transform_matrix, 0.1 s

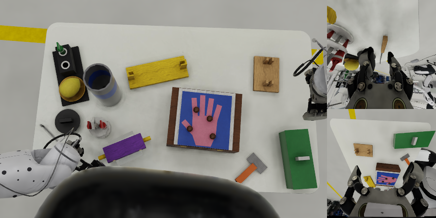R 415 -400 242, 2 -14 -99, -99 -10 0, 123. L 211 302 62, 16 18 -97, -85 53 -5, 35. Camera 170 -9 1092, 20 2 -98, 8 -100 0
right matrix: 0.100 -0.995 0.019 0.415 -0.984 -0.102 -0.144 -0.400 0.146 -0.004 -0.989 0.242; gripper: 0.123
left matrix: -0.503 -0.848 0.164 0.211 -0.830 0.527 0.180 0.302 -0.239 -0.046 -0.970 0.062; gripper: 0.035

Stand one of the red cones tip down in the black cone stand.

right matrix: 0.100 -0.995 0.019 0.415 -0.984 -0.102 -0.143 -0.400 0.145 -0.005 -0.989 0.242
left matrix: -0.392 -0.910 0.135 0.230 -0.909 0.406 0.097 0.306 -0.143 -0.085 -0.986 0.075; gripper: 0.040
